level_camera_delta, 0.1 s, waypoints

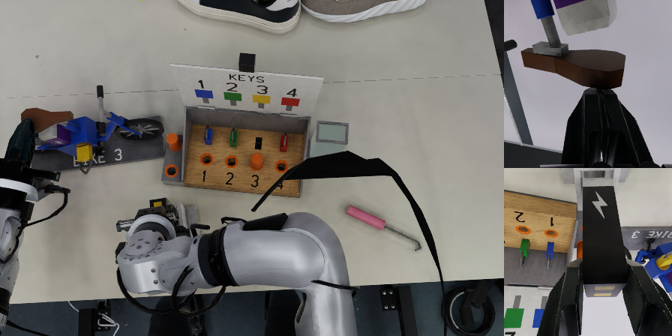R -140 690 120, -8 86 50, -99 0 -16, 26. L -348 662 251, 13 -2 99, -99 1 13, 0. Camera 835, 0 96 27, 100 0 0

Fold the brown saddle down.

R500500500500500500474 L499506493498499501500
